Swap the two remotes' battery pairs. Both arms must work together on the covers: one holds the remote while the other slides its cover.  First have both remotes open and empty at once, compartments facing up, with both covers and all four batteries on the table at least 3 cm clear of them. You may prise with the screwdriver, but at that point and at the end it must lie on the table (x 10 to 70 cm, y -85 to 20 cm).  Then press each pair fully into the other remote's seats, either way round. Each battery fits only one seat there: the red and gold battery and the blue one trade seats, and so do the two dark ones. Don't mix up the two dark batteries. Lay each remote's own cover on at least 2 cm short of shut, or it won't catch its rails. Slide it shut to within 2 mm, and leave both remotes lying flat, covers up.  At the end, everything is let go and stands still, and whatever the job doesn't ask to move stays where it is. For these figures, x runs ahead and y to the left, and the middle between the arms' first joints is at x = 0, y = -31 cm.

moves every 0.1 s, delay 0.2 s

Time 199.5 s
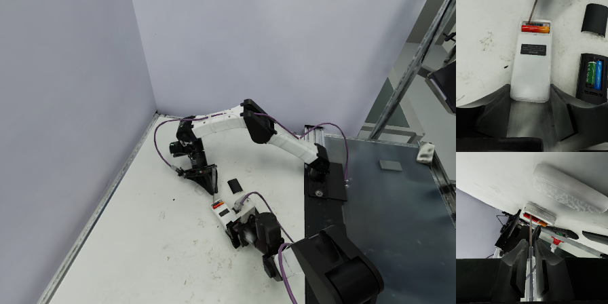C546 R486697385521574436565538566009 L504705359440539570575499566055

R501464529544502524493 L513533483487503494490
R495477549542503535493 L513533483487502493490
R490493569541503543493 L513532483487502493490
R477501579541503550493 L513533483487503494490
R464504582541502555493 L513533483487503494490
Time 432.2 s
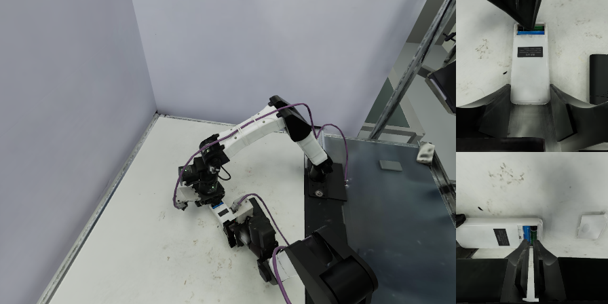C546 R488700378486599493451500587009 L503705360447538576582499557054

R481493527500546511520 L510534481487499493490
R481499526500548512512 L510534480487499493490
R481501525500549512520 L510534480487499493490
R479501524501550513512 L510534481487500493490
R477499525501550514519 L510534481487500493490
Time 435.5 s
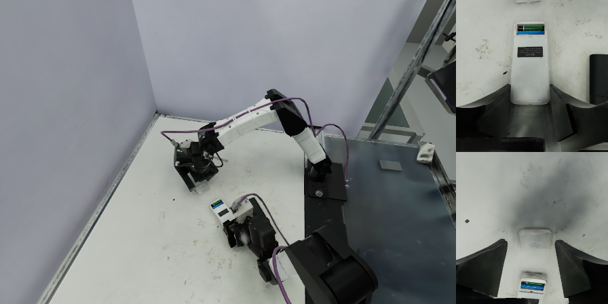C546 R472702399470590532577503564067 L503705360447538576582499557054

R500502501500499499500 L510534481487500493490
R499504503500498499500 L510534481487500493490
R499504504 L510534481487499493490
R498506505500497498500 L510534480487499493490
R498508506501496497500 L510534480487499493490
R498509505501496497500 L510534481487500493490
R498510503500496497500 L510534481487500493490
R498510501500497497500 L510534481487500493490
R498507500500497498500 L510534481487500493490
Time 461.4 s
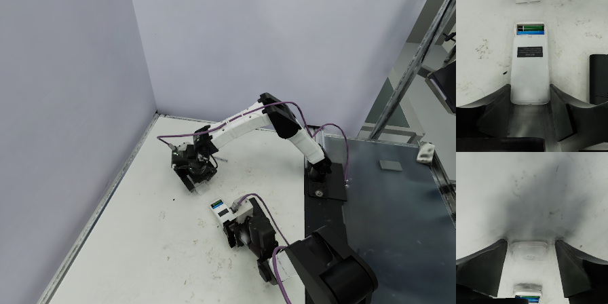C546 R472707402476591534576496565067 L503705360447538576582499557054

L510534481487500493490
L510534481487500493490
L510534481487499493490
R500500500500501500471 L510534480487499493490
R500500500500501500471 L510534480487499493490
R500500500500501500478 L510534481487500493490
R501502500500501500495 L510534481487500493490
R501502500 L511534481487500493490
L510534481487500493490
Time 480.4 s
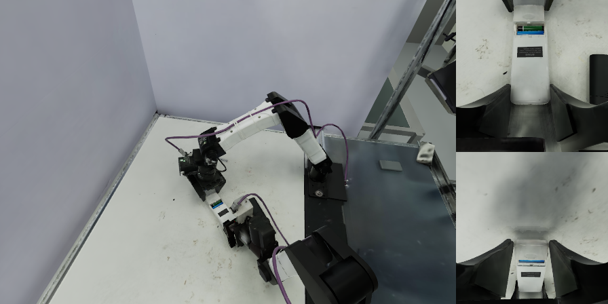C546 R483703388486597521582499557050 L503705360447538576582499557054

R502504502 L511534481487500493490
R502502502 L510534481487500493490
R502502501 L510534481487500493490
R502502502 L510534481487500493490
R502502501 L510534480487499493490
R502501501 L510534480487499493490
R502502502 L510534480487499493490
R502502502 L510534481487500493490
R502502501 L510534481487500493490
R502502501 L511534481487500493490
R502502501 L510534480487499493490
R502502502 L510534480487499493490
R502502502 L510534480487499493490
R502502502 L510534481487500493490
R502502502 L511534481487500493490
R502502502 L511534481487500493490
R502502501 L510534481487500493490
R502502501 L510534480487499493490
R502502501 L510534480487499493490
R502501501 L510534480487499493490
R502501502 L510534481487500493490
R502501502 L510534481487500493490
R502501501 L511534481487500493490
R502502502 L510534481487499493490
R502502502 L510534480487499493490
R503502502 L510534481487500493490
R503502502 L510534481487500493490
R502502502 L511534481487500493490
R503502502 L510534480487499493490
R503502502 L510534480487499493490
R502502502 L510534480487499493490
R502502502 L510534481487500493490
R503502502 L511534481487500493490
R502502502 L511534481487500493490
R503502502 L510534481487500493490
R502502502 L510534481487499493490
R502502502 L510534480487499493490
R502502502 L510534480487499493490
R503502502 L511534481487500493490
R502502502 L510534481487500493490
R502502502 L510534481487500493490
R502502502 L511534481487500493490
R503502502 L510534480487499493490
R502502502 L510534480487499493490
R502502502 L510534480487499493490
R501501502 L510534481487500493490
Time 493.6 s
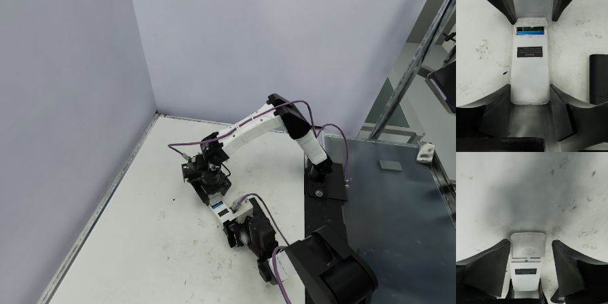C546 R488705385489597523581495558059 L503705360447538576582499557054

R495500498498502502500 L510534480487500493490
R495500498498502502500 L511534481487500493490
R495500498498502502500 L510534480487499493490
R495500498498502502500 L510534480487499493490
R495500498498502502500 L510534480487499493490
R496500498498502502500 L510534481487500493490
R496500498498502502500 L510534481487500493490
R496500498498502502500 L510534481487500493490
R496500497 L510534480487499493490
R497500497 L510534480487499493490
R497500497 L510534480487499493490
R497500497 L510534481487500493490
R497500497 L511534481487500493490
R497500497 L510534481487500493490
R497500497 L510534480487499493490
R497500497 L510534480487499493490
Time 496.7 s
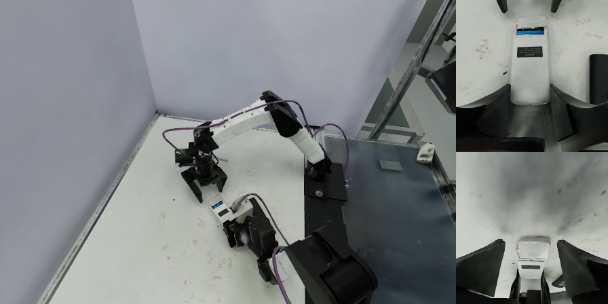C546 R484704387496600502582503557074 L503705360447538576582499557054

R503501492497496498500 L511534481487500493490
R503501493498497498500 L510534480487499493490
R503501493498497498500 L510534480487499493490
R503501493498497498500 L510534480487499493490
R502501493498497498500 L511534481487500493490
R503501493498497498500 L510534481487500493490
R503501493498497498500 L510534481487500493490
R503501493498497498500 L510534480487499493490
R503501493498497498500 L510534480487499493490
R502501493498497498500 L510534480487499493490
R502501493498497498500 L510534481487500493490
R501502494498497498500 L511534481487500493490
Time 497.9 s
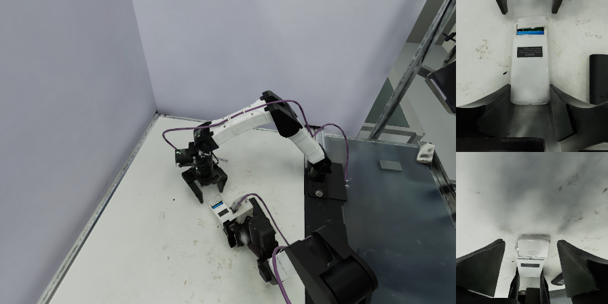C546 R484704387496600501582503557074 L503705360447538576582499557054

R501502495499498499500 L511534481487500493490
R501502495 L510534480487499493490
R501502495 L510534480487499493490
R501502495 L510534480487500493490
R501502496 L511534481487500493490
R501502496 L510534481487500493490
R501502496 L510534480487499493490
R502505496499498498500 L510534480487499493490
R502508496499498497500 L510534480487499493490
R503509496499498497500 L510534481487500493490
R503511496500498497500 L510534481487500493490
R503511497500499497500 L510534481487500493490
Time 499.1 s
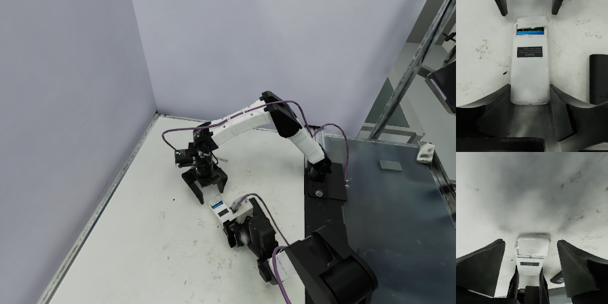C546 R485705386498600500581502558074 L503705360447538576582499557054

R503509497500499497500 L510534480487499493490
R503512497500499496500 L510534480487499493490
R504513497500499496500 L510534480487499493490
R503511497500499497500 L511534481487500493490
R503510497500499497500 L510534481487500493490
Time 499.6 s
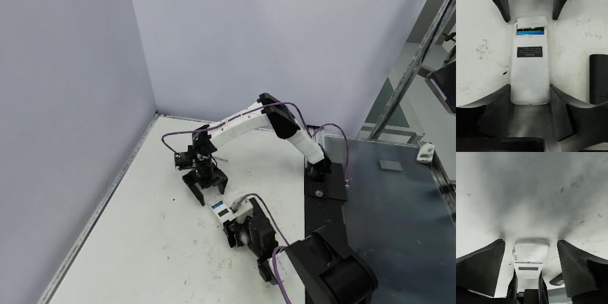C546 R485708386501600500581499558074 L503705360447538576582499557054

R500500500500500500500 L510534481487500493490
L510534480487499493490
L510534480487499493490
L510534480487499493490
R500500500500500500464 L511534480487500493490
R500500500500500500464 L510534481487500493490
R500500500500500500474 L511534481487500493490
R500500500500500500489 L510534480487499493490
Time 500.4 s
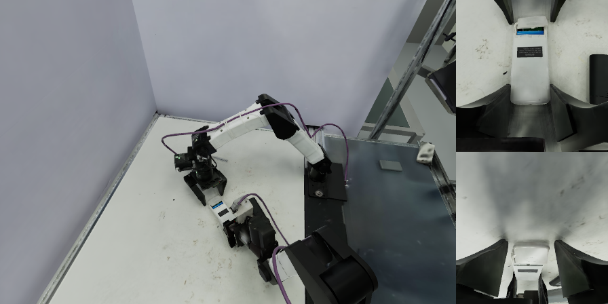C546 R485708386501600500581499558050 L503705360447538576582499557054

R500500500500500500489 L510534480487499493490
R500500500500500500489 L510534480487499493490
L510534481487500493490
L511534481487500493490
L511534481487500493490
L510534480487499493490
L510534480487499493490
L510534481487500493490
L511534481487500493490
L511534481487500493490
R494494508504500502490 L510534480487499493490
R489488515507500505490 L510534480487499493490
R484486521514501509490 L510534480487500493490
R482487523518501513490 L511534481487500493490
R485489520516501511490 L511534481487500493490
R484487518517501513490 L510534480487499493490
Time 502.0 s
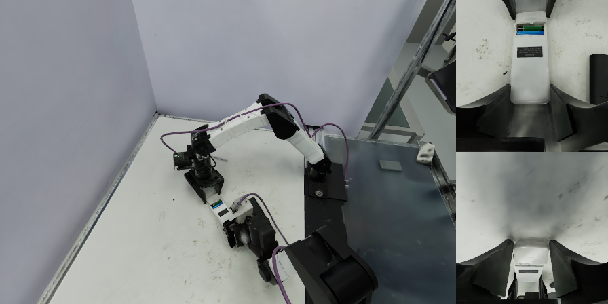C546 R484707389499600507581497558050 L503705360447538576582499557054

R485486515516501514490 L510534480487499493490
R486486513516501514490 L510534480487499493490
R487486511513502513490 L511534481487500493490
R487489512512502512490 L510534481487500493490
R488492512511503512490 L510534480487500493490
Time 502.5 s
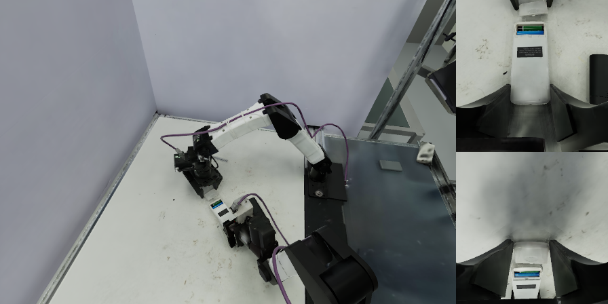C546 R480707394489597522581495558050 L503705360447538576582499557054

R489494511511502511490 L510534480487499493490
R489495510511502511490 L510534480487499493490
R490495509509502510490 L510534480487499493490
R492495508507502508490 L511534480487500493490
R493495507506502507490 L511534481487500493490
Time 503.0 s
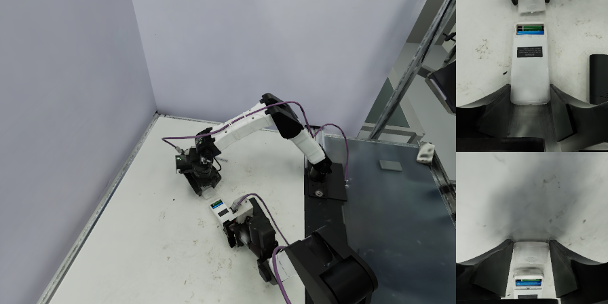C546 R478707396482594531582496558050 L503705360447538576582499557054

R494495506505502506490 L510534481487500493490
R495495506504502505490 L510534480487499493490
R496495505504502504490 L510534480487499493490
R497495504504502504490 L510534480487499493490
R497495504504502504490 L511534481487500493490
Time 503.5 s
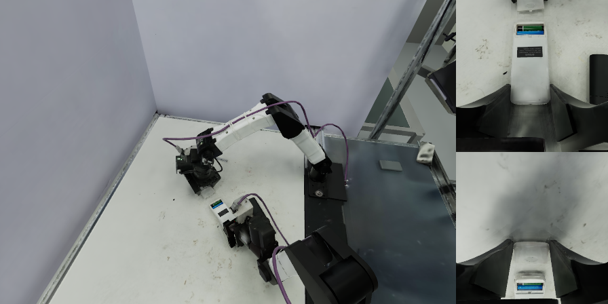C546 R477707397481593532582497557050 L503705360447538576582499557054

R497495504503501504490 L510534481487500493490
R497495504503501504490 L511534481487500493490
R497496504503501504490 L510534480487500493490
R497495504503501504490 L510534480487499493490
R498495504503501504490 L510534480487499493490
R498495504503501504490 L510534480487499493490
R498495504503501504490 L510534481487500493490
R497495504503501504490 L510534481487500493490
R498495504503501504490 L511534481487500493490
R498495504503501503490 L510534480487499493490
R498495504503501503490 L510534480487499493490
R498495504503501503490 L510534480487499493490
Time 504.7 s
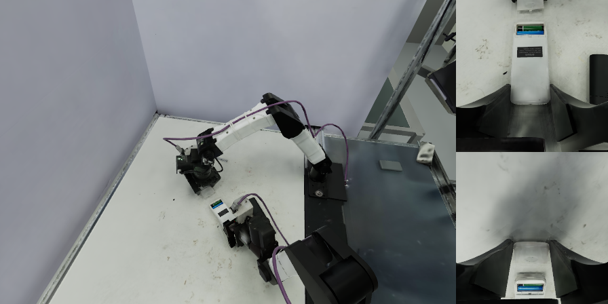C546 R477707397480592533582498557050 L503705360447538576582499557054

R498495503503501503490 L511534481487500493490
R498496503503501503490 L511534481487500493490
R498496503503501503490 L510534480487500493490
R498495503503501503490 L510534480487500493490
R498496503503501503490 L510534480487499493490
R498496502502501503517 L510534480487499493490
R498496502502501503517 L510534480487499493490
R498496502502501503515 L510534481487500493490
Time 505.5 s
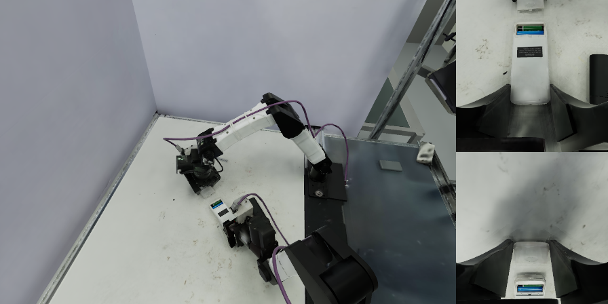C546 R477707397480592533582497557058 L503705360447538576582499557054

R498496502502501502500 L510534481487500493490
R498496502502501502500 L511534481487500493490
R498496502502501502500 L510534480487499493490
R499496501 L510534480487499493490
R499496501 L510534480487499493490
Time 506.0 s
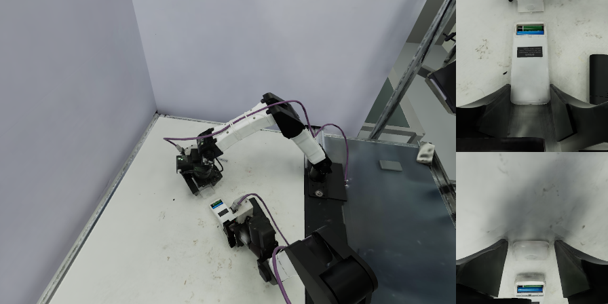C546 R477707397480592534582497557065 L503705360447538576582499557054

R499496501 L511534481487500493490
R499496501 L511534481487500493490
R499496501 L511534480487500493490
R499496501 L510534480487500493490
R499496500 L510534481487499493490
R499496500 L510534480487499493490
R498497500 L510534480487499493490
R499497500 L511534481487500493490
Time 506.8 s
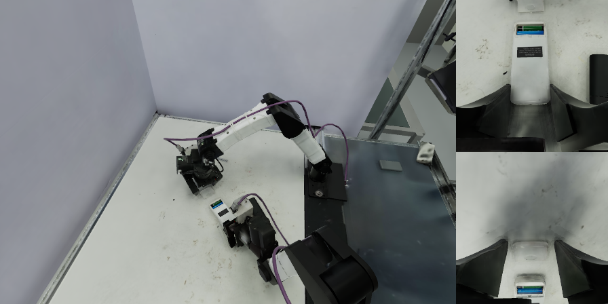C546 R477707398479591535583497556065 L503705360447538576582499557054

R499497500 L511534481487500493490
R499497500 L511534481487500493490
R498497499 L510534480487500493490
R498497499 L510534480487499493490
R498497499 L510534480487499493490
R498497500 L510534480487499493490
R498497500 L511534481487500493490
R498497500 L511534481487500493490
R498497499 L510534481487500493490
R498498500 L510534480487500493490
R499498500 L510534480487499493490
R498498499 L510534480487499493490
R498498500 L510534480487499493490
R499498500 L511534481487500493490
R499498500 L510534481487500493490
R499498500 L511534481487500493490
R500499499 L510534480487500493490
R501500499 L510534480487499493490
R501503499500500499500 L510534480487499493490
R502505499 L510534480487499493490
R502507499500500498500 L510534480487500493490
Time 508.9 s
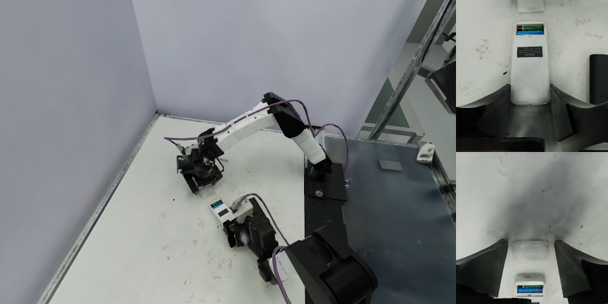C546 R477706398479591536583498556066 L503705360447538576582499557054

R502510500501500497500 L511534481487500493490
R503512500501500496500 L511534481487500493490
R504515500501500496500 L510534480487499493490
R504515500501500496500 L510534480487499493490
R504514500501500496500 L510534480487499493490
R504515500501500496500 L511534481487500493490
R504514500501500496500 L510534481487500493490
R504514500501500496500 L511534481487500493490
R504515500500500496500 L510534481487500493490
R504515501500500496500 L510534480487499493490
R504515501500500496500 L510534480487499493490
R504515500500500496500 L510534480487499493490
R503514500500499496500 L511534481487500493490
R503514500500500496500 L510534481487500493490
R503514500500500496500 L510534481487500493490
R503514500500500496500 L510534480487499493490
R503514501500500496500 L510534480487499493490
R503514501500500496500 L510534480487499493490
R503514500500500496500 L510534481487500493490
R503514500500499496500 L511534481487500493490
R503514501500500496500 L511534481487500493490
R503514500500500496500 L510534480487499493490
R503514500500500496500 L510534480487499493490
R503514500500500496500 L510534480487500493490
R503514500500500496500 L511534481487500493490
R503514500500500496500 L511534481487500493490
R503512501500500496500 L510534480487499493490
R500500500500500500500 L510534480487499493490
L510534480487499493490
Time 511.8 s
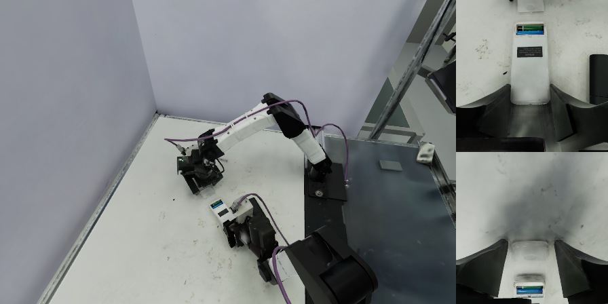C546 R477707398479591536583497556066 L503705360447538576582499557054

R501499500 L510534480487500493490
L511534481487500493490
R501500500500500500473 L511534481487500493490
R501500500500500500473 L510534480487499493490
R501500500500500500479 L510534480487499493490
R501500500500500500490 L510534480487500493490
R501500500500500500490 L511534481487500493490
R501500500500500500490 L511534481487500493490
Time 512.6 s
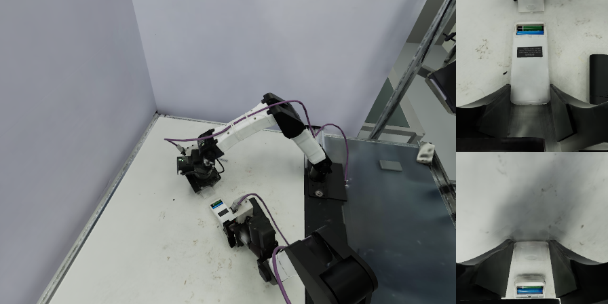C546 R477707398479591536583497556049 L503705360447538576582499557054

L510534480487499493490
L510534480487499493490
L510534480487499493490
L511534481487500493490
L511534481487500493490
L510534480487500493490
L510534480487500493490
L510534480487499493490
R501492500 L510534480487499493490
R501485500 L510534480487499493490
R504481495497501498490 L510534480487500493490
R507478491493502497490 L511534481487500493490
R508479486490502497490 L511534481487500493490
R506481482488502498490 L510534480487499493490
R505482481488502498490 L510534480487499493490
R504482482488502499490 L510534480487499493490
R501481485490501500490 L511534481487500493490
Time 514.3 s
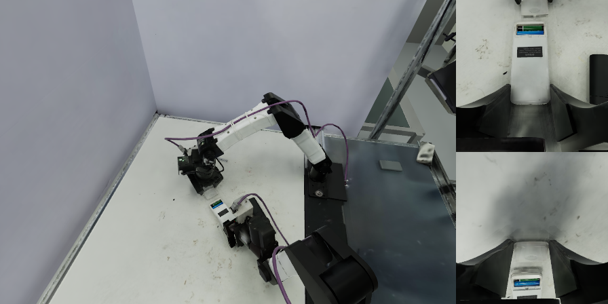C546 R481707395486594531584495554049 L503705360447538576582499557054

R499482485492501502490 L510534481487500493490
R499483486493500502490 L511534481487500493490
R500484485493500502490 L510534480487500493490
R500484486494500502490 L510534480487499493490
R500484488494500502490 L510534480487499493490
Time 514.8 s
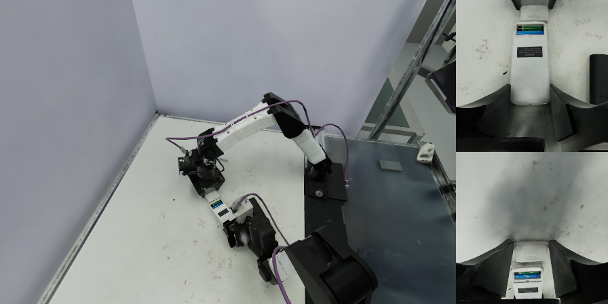C546 R482707393488596527585496553049 L503705360447538576582499557054

R500484491495500502490 L510534480487499493490
R500484493495500502490 L511534481487500493490
R499484493496500502490 L511534481487500493490
R499484494496500502490 L510534481487500493490
R499484494496499502490 L510534480487500493490
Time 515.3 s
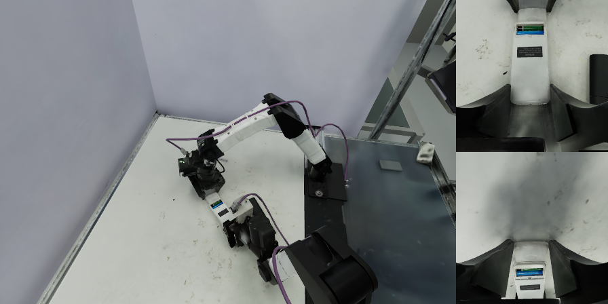C546 R483707391488596525585497552049 L503705360447538576582499557054

R499484494496499502490 L510534480487499493490
R499484494496499502490 L510534480487499493490
R499484494496499502490 L510534480487499493490
R500484494496499502490 L510534480487500493490
R499484494496499502490 L510534481487500493490
R499485495497499502490 L511534481487500493490
R500486495497499502490 L510534480487499493490
R500487495497499502490 L510534480487499493490
R500486495497499502490 L510534480487499493490
R500487495497499502490 L511534481487500493490
R500487496497499501490 L510534481487500493490
R500488496497499501490 L511534480487500493490
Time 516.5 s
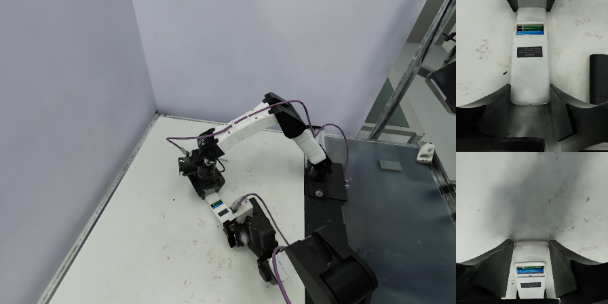C546 R482706391487596524585498552049 L503705360447538576582499557054

R500488496 L510534481487500493490
R500488496 L510534480487499493490
R500488496 L510534480487499493490
R500488496 L510534480487499493490
R500488496 L511534481487500493490
R500489496 L511534480487500493490
R499492498 L510534480487500493490
R497496500 L510534480487500493490
R496499500 L510534480487499493490
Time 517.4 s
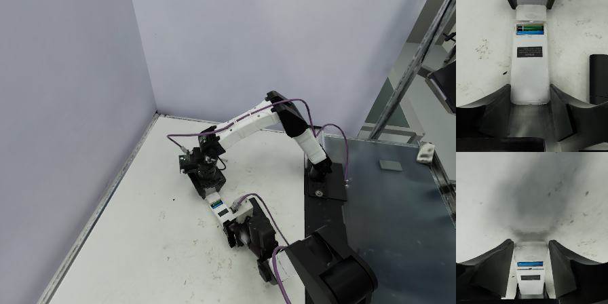C546 R483703390487597521585500553049 L503705360447538576582499557054

R496500501 L510534480487499493490
R495500501 L510534480487499493490
R495500501 L510534480487500493490
R496500500 L511534481487500493490
R497501499 L511534481487500493490
R497503500501500500490 L510534480487499493490
R498504500 L510534480487499493490
R498504500 L510534480487499493490
R497504500 L511534481487500493490
R497504500 L510534481487500493490
R497504500 L511534481487500493490
R497504500 L511534480487500493490
R497504500 L510534480487499493490
R497504500 L510534480487499493490
R497504500 L510534480487499493490
R497504501 L511534481487500493490
R497504501 L510534481487500493490
R497504501 L511534480487500493490
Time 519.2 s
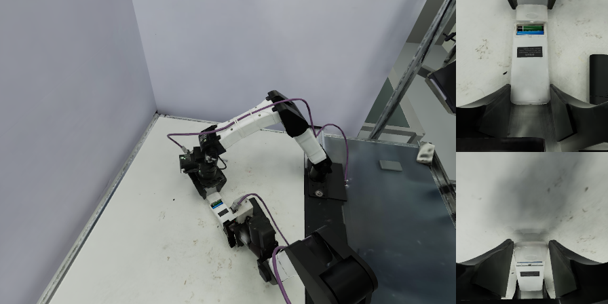C546 R484703389487597521585500553049 L503705360447538576582499557054

R498504502 L510534480487499493490
R498504502 L510534480487499493490
R498504502 L510534480487499493490
R498504502 L511534481487500493490
R498504502 L511534480487500493490
R498504502 L511534480487500493490
R498504502 L510534480487499493490
R499504502 L510534480487499493490
R499504502 L510534480487499493490
R499505502 L510534481487500493490
R499505502 L511534481487500493490
R500505502 L511534481487500493490
R500505502 L510534480487499493490
R500505502 L510534480487499493490
R499506502 L510534480487500493490
R499506502 L510534480487500493490
R499507501 L511534481487500493490
R498507501 L510534480487499493490
R498507501 L510534480487499493490
R498507501 L510534480487499493490
R499508502 L510534481487500493490
R499508502 L511534480487500493490
R499508502 L511534481487500493490
R499506502 L510534480487499493490
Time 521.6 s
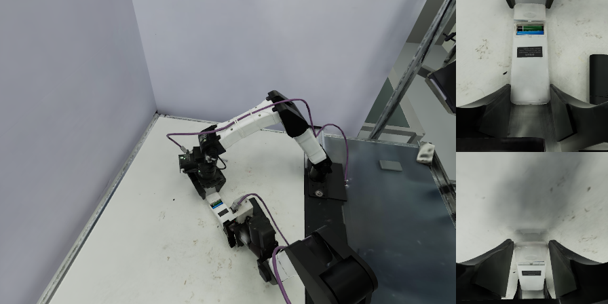C546 R483703389487597521585500553049 L503705360447538576582499557054

R499505502 L510534480487499493490
R499505502 L510534480487499493490
R499504502 L511534481487500493490
R499504502 L510534480487500493490
R499504502 L511534481487500493490
R499504502 L511534481487500493490
R499505502 L510534480487499493490
R499504502 L510534480487499493490
R499504502 L510534480487499493490
R499503501 L510534480487500493490
R498502501 L511534481487500493490
